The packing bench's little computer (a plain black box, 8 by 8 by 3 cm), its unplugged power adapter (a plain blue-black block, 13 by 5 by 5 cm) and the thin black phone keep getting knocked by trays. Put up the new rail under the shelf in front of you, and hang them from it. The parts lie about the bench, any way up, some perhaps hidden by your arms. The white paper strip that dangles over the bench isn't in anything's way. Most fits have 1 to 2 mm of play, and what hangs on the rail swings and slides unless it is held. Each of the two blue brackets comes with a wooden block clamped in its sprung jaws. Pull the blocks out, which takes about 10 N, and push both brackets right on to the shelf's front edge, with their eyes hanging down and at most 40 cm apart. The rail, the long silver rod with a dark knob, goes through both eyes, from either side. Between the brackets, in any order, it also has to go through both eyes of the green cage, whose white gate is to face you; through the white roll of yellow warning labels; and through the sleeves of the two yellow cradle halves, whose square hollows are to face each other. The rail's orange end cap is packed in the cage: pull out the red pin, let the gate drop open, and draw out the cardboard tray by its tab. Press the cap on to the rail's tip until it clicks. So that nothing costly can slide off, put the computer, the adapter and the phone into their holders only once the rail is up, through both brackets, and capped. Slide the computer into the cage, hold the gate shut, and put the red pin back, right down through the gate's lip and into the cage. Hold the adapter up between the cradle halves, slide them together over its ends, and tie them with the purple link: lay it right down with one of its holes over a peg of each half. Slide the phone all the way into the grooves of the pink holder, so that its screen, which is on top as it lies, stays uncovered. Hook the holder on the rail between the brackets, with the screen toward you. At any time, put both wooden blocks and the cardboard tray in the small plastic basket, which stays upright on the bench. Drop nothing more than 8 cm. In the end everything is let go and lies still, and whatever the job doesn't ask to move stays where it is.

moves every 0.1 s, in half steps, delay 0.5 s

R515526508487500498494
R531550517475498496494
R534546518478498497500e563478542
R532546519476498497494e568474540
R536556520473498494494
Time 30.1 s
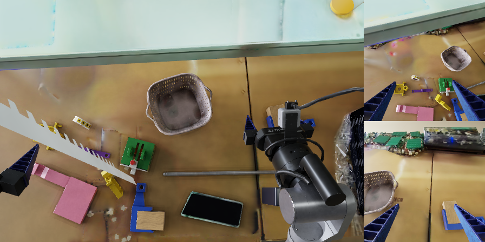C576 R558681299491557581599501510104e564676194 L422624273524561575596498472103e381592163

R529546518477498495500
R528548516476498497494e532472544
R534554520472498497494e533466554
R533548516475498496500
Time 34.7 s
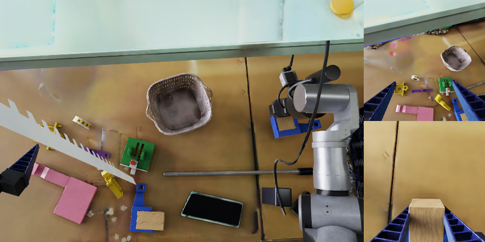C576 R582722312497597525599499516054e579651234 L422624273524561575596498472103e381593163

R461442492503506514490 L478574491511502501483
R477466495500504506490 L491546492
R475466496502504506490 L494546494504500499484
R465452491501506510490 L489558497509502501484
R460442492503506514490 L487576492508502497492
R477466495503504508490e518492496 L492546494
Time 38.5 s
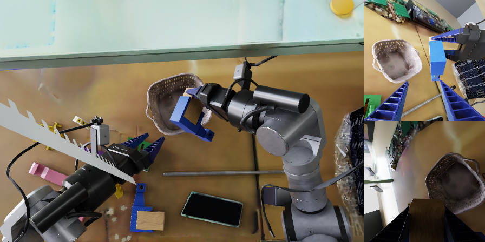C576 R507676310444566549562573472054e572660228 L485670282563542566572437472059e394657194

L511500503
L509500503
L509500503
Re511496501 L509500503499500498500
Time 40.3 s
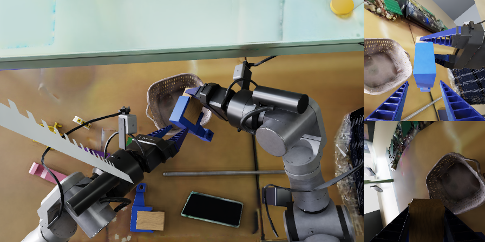C576 R507676310444566549562573472054e573659228 L499673288564540565569432473059e408666203

L498500501500500500465
L498500501500500500465
R506502513 L494500487
R513502525 L488500477
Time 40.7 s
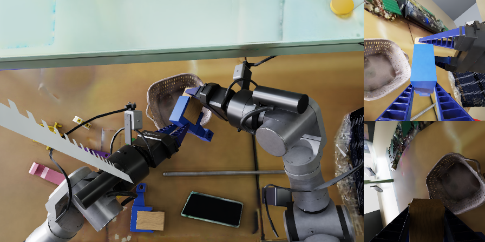C576 R507676310444566549562574472054e573659228 L502674291565540565569432473036e411667205

R520502534 L488498470
R519500525 L494498481
R518500522 L495498485
R509500516 L495496485
R507500515 L495496485
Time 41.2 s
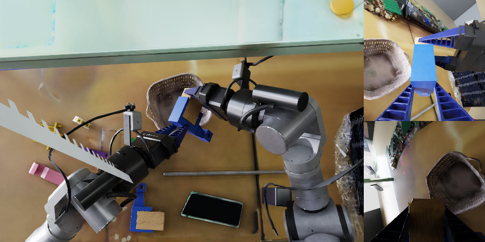C576 R506676311442566548562574473054e573658229 L501674290564540565569432474036e410667204

R506500513 L494496489
R508502512 L495496491
R508502512 L495494491
R506500511 L495496491
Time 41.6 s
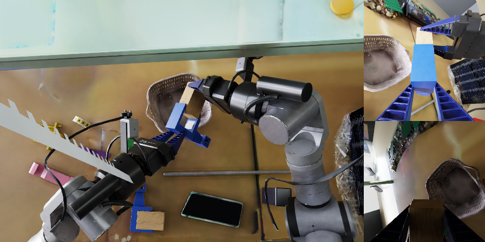C576 R509676315443566549562573472054e573657231 L499674286564540565569432474036e408667200

R505500509 L496496493
R504500507 L497496497
R503502503 L497494499
L498494501
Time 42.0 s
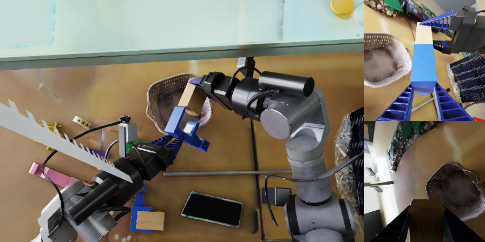C576 R510676317443566549562573472054e573656232 L499674283564540565569432474036e407667198

L500494500
L500496500
L500496500
L500496500
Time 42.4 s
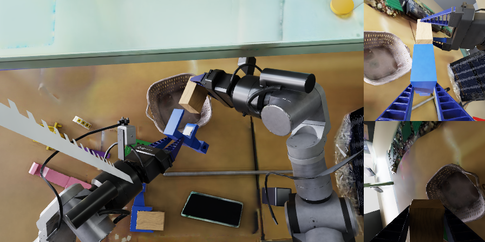C576 R510676319443566549562573472054e573655233 L498674282564541565569432474036e407667196

L500496500
L500496500
L500496500
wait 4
L486472503502508512490
L475446506504514524490
L481448513506510519490
L482452510504508518490
L473446507504510524490
L478444511506506519490
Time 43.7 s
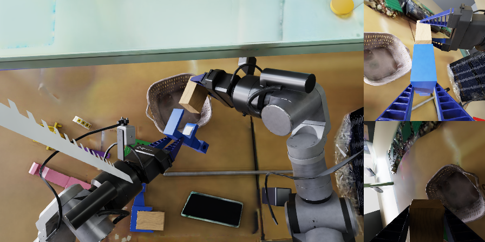C576 R510676319443566549562574472054e573655233 L498674282564540565569432473036e407667196

L476448510506500519490
L467444509506498523490
L470444512507498521490
L470444512509494520490
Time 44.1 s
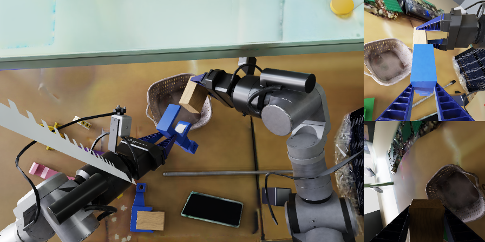C576 R510676319443566549562573472054e573655233 L494666283563550560576443467036e401659210

L464442512509488522490
L472450509508490518490
R475512500492506496490 L474460511508490516490e493432530
R449526498487514492490 L470462512508488516490e487420525
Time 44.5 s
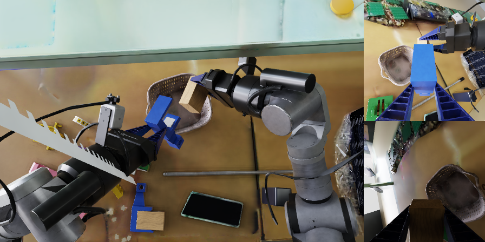C576 R510676319443566549562573472054e573655233 L487653285554558561584459463036e398646224

R428530492484512491490 L466460513508486516490
R435536501485514488490 L465462516509482514490
R440540509487516485490 L464464518511480513490e501432516
R450536508489514487490 L470472516508482512490e494430508
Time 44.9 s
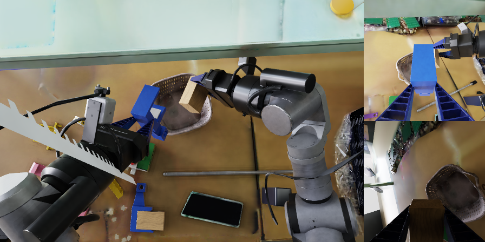C576 R510677319445567549562573470054e572655233 L480642287542561568591474468036e399634234

R462542513492518484490e462470525 L466472520510478511490
R469552521491524480490e456464527 L458470525513472513490
R508550512497524478490 L460470524512472511490e515446512
R544544500501524483490 L463472521511474509490e504424501
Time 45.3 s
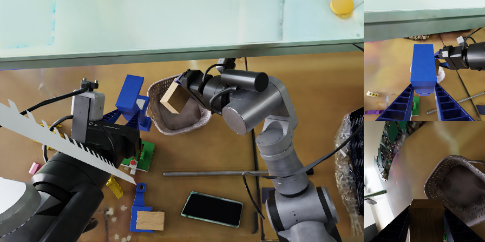C576 R498684320456576548562564455054e562653238 L473635289527560575596485478036e399621239

R545534496500518487490 L470478516509480509490
R525544500501510491490e516500499 L486488509506492504490
R516558503503506495490e516502499 L495498504
R524568503500504494490 L496500501e492466488
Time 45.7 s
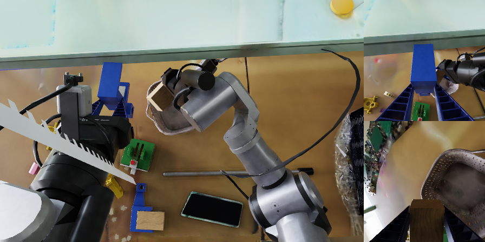C576 R491692323471583548561555443054e553648242 L466629293510556582599494491036e400611241

R512568504 Le491458484
R502572506 L494496502
R499570503
R501562504
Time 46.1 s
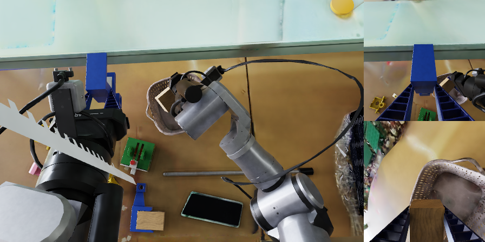C576 R498700324485584552557550435054e553650241 L462625296497551586600499504036e401601242

R499556504e485490507 Le498464488
R501532502499500498514e494488508 Le498464488
R505508503501500496514 L496498501
R501498502500500500512
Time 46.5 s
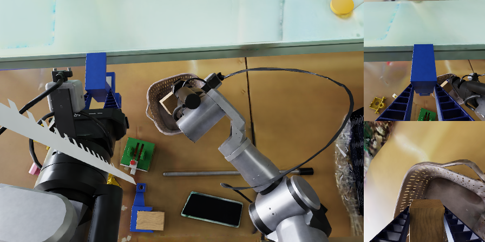C576 R500716326488584553557549434054e552652240 L461625296497550586600499504036e400595239

hold
hold
hold
hold
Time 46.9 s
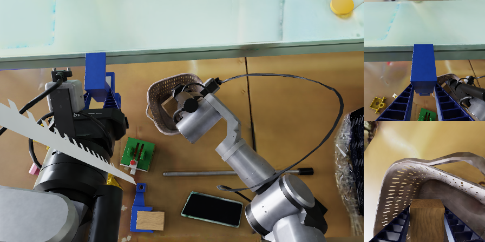C576 R500725326489584552557548434060e550651240 L461625296497550586600499504036e399592237

R501470496
R501442491
R497448497
R496452495 Le501472489
R500448494 Le499466485
R497446497 L496498501
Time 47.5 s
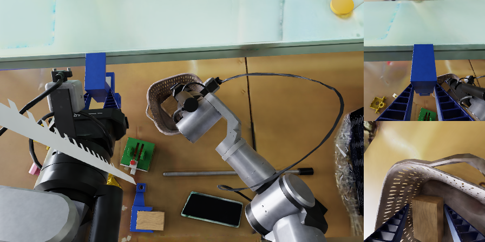C576 R501724326489585552557548434067e551651240 L461625296497550586600499504036e399591237

R497468497e516482511
R497474499e516482511
R501474497 Le501480491
R499474496 Le501476489
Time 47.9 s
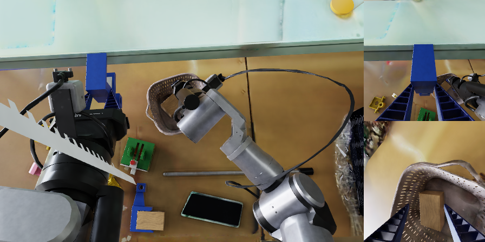C576 R501714325489585552557548434067e555650241 L461625296497550586600498504036e399589236

R499480496
R497482499
R497484499
R500486500
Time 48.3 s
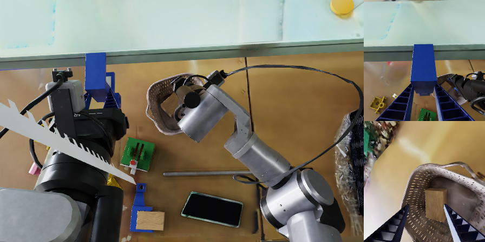C576 R501707324489585552557548434067e558647243 L461625296497550586600499504036e399587235

R500486500 Le502484493
R500488500e509486508 Le504482492
R497488499e509486508
R500490500
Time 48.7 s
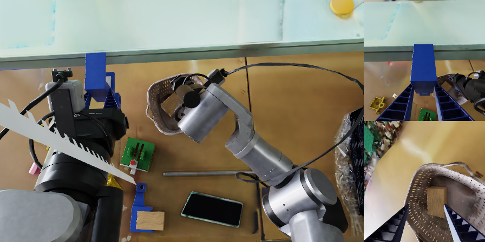C576 R501703323489585552557548434067e559646243 L461625296497550586600499504036e399584234

R497496499
hold
hold
hold
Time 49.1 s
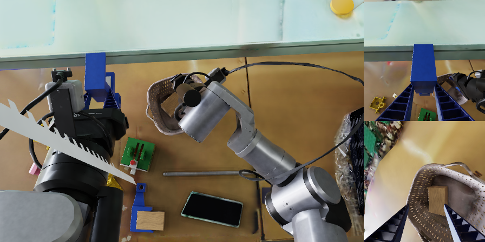C576 R501701323489585552557549434067e560644244 L461625296497550586600499504036e399583233

L499500515
L499500530
L496502537
L497502537
L499502534
L499502530
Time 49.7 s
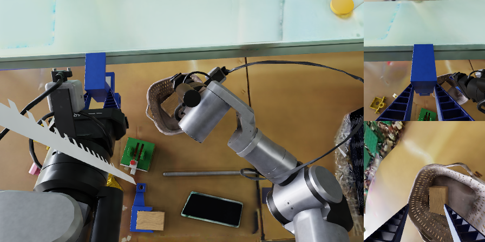C576 R501700323489584552557549434067e560644245 L461625296497550586600499504036e399582233

L498502526
L497500518
L497500516
L497500516
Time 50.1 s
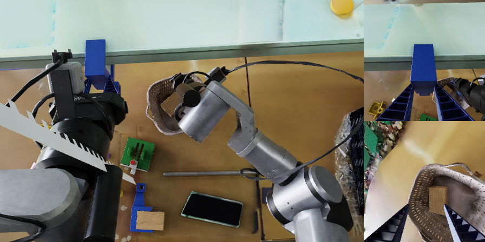C576 R501700323489584552557549434067e560644245 L461625304497550586600499504036e399584234

L497502516
L496502514
L496500514
L498500513
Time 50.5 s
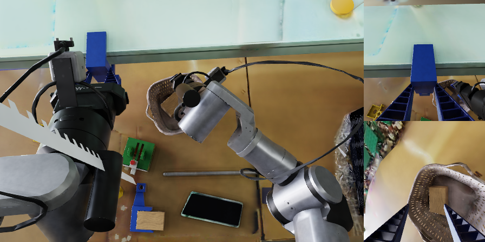C576 R501700323489585552557549434067e560644245 L461625307497550586600499504036e399585235

L498502513
L497502511
L498500507
L497500505
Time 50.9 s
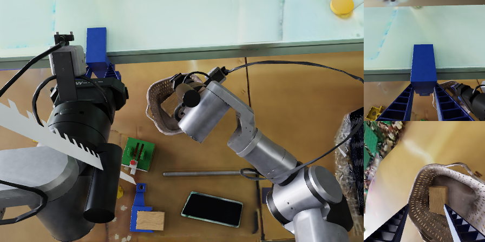C576 R501700323489585552557549434067e560644245 L461625310498550586600499504036e400585235

L497500505
L498500507
L498502507
L497500505
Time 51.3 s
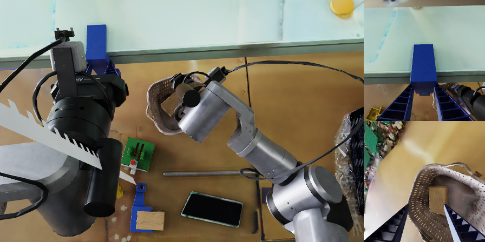C576 R501700323489585552557549434067e560644245 L461625311497550586600499504036e400585235

L497500505
L498502507
L498502507
L497500505
L497500505
L498500507
L498502507
R520504477495508497472 L499500504
R539508453489514497472 L499500503
R545510445489516497484 L500500500
R527504466493510498500
R527504466493508498495 L500500500500500500521
R541508453489514497495 L500500500500500500521
R547512444487518498500 L500500500500500500518
R525506466492510501500
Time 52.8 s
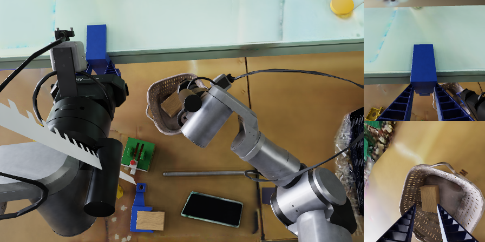C576 R505701318493587549554545429041e562645244 L461625311497550586600499504036e400585235

R527508466494510500500 L500488481
R539512453489514497500 L500478462
R546516447486516496500 L506470454
R527508468493510498500 L505482471
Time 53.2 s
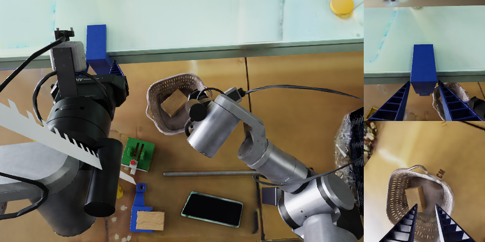C576 R514703308500591542546537420035e568647241 L461625311497550586600499504054e400585235

R527512466494510500500 L503492491
R539516453489516499500e537492490
R547520444487516498500e544488492
R528510470492508496500
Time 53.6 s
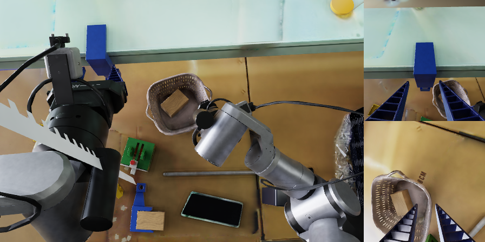C576 R520705300504593536540531414035e571649238 L460623307497551586600499505056e399584234

R527514466492510496500
R537518452489514497500
R544524443487516498500e544486485
R527512468494510500500e536474501
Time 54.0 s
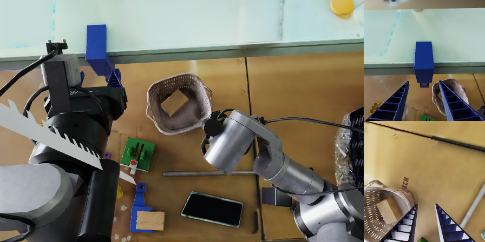C576 R528708290509596527529523407035e577650235 L461621304497550586600499504056e399582233

R528514470495508497500
R534520457491512497500
R542526448486514496500e533488485
R527516466491510499500e528478497
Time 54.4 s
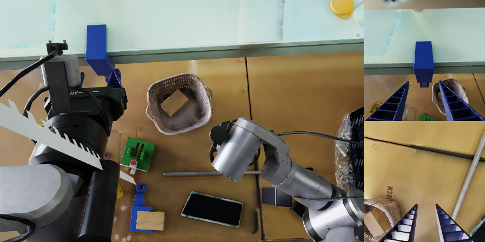C576 R535711281513597519521516403035e582650233 L461621304497550586600499504056e399582233

R523512475495506497500
R521514474496506499500
R520516472494508500500 Le503490495
R516512478494506500500e518478503 Le503488495
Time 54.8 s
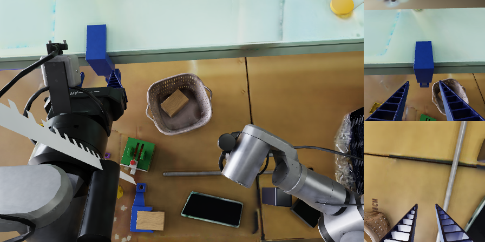C576 R542715272516598511512509401035e588648231 L461621304497550586600499504056e399582233

R511506484496504499500e518470509
R513504489499504498500
R507506489
R508506491498502501500
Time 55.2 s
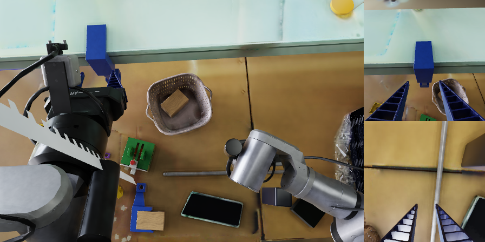C576 R547718266518598505506504400035e593645229 L461620304497550586600499504056e399582233

R506504492e507482508
R506504494497502499500e508478510
R509502495
R506504494498502501500
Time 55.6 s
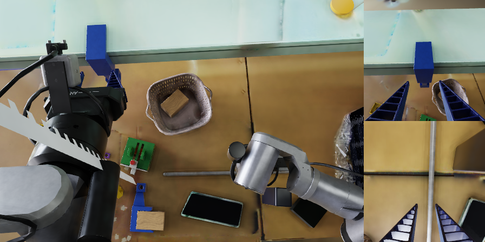C576 R549720263519598502503502400035e595642229 L461620304497550586600499504056e399581232

R503502495
R501502497
hold
hold
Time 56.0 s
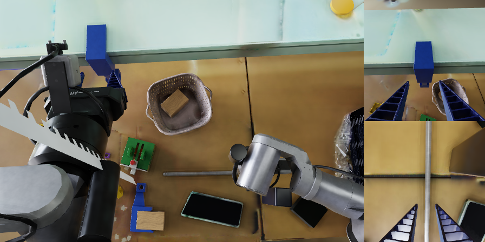C576 R550721261519598501502500400035e597640230 L461620304497550586600499504056e399581232

R506530500
R510556499500502500500
R513552494
R508534497
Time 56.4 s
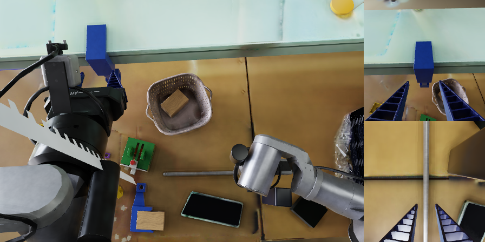C576 R551721261519598500501500400035e597640229 L461621304497550586600499504056e399581232

R506526500
R503516497500502500465
R501506497500502500465
R500502500500500500481
R500502500500500500489
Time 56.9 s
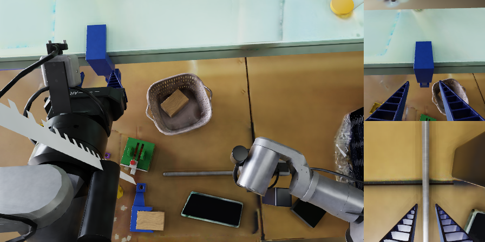C576 R552729261519598500500500400035e597643228 L461621304497550586600499504056e399581232

R500502500500500500489
R500502500500500500489
R499486498
R499470496
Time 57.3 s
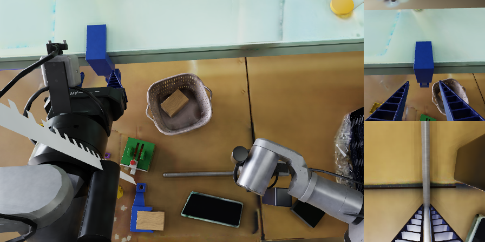C576 R553732261519598500499500400012e596644227 L461621304497550586600499504056e399581232

R499454492
R498450488
R497470492
R498488501
R501496504
R501496504
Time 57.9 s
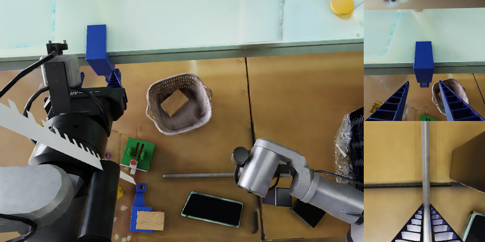C576 R553728259519598499499499400012e597642227 L461621304497550586600499504056e399581232

R501496504
R501496502
R501496502
R501498502
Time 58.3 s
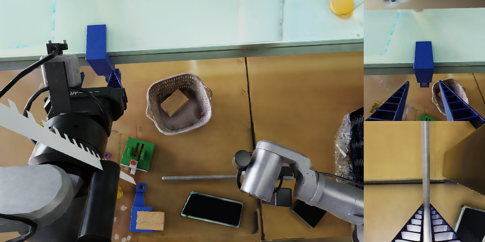C576 R553724258519598499499500400012e599640227 L461621304497550586600499504056e399581232

hold
R487488517503490503490 L510522480491504497487
R473476532508480506490 L521544461481508494487
R466472539511478507490 L524548458481510494493
R466472537509476508490 L522548459481510494490
R464472537509476508490 L523550456480512492490
R463474535511478507490 L522546459482510491495
R462472538511474509490 L517552463480510490500e482526496
R460468543511472509490 L514560466477512487500e475534489
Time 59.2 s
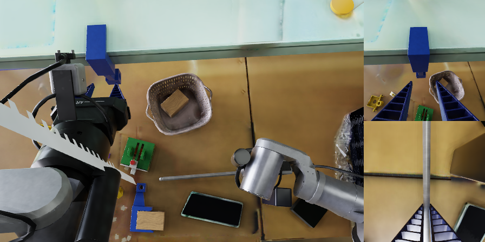C576 R550721262516599504508503400012e598639229 L464627298502558582600496501044e398581232

R470472535509480508490 L507548477482508489500
R463476534509478508490 L497550484483506487500
R454474539511470507490 L494562487479508482500
R466478530508480506490 L489546493485504488500
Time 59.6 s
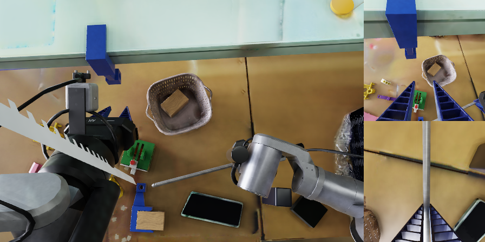C576 R544717268511599512523509403012e597637231 L468636290510567573599491495035e397583231

R467480528508482506490 L482544502485502486500
R456480532511472507490 L479558507480506479500
R462482525508478506490 L475546508485500486500
R463486523508480506490 L477546512487498485500
